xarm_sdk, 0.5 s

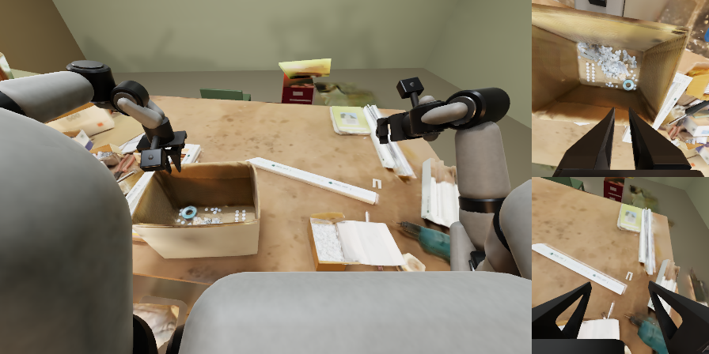R 553 -309 344, 75 -13 -65, 2 -98 21, 89. L 452 302 291, -8 -1 -100, -17 99 0, 21. Base. Camera 62 58 659, 70 0 -72, 0 -100 0
right.set_servo_cartesian([552.8, -309.4, 344.5, 162.2, -47.0, 14.2])
right.set_gripper_position(842)
left.set_servo_cartesian([452.2, 301.7, 291.0, 180.0, -4.8, -170.2])
left.set_gripper_position(202)
base.move(0.0, 0.0, 0.0)

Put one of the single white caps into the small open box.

right.set_servo_cartesian([552.8, -309.4, 344.5, 162.3, -47.1, 14.2])
left.set_servo_cartesian([452.3, 301.6, 291.2, 180.1, -4.8, -170.1])
left.set_gripper_position(213)
base.move(25.1, -3.0, 0.0)
